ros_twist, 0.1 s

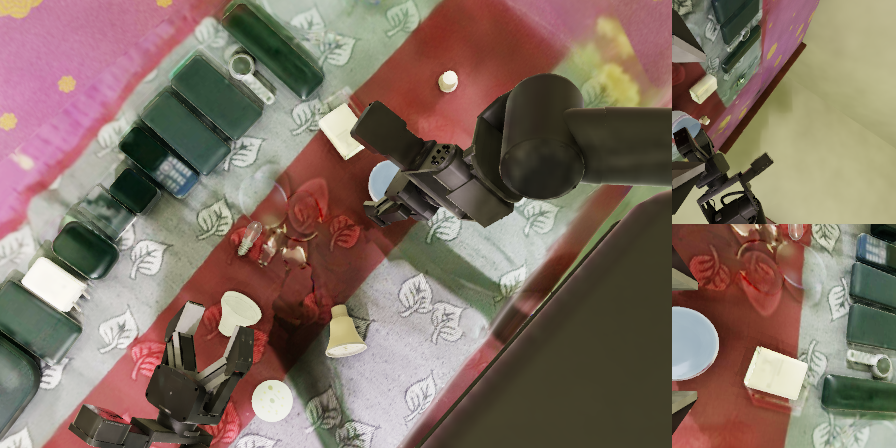R 279 -166 65, 41 10 -91, 22 -98 -1, 81. L 290 113 156, 41 -91 7, -78 -31 55, 81. Camera 164 45 989, 13 -13 -98, -70 -72 0

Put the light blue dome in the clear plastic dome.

right_twist: {linear: {x: -0.021, y: -0.007, z: 0.143}, angular: {x: 0.00, y: 0.00, z: 0.00}}
right_gripper: {position: 0.082}
left_twist: {linear: {x: 0.000, y: 0.000, z: 0.000}, angular: {x: 0.00, y: 0.00, z: 0.00}}
left_gripper: {position: 0.082}
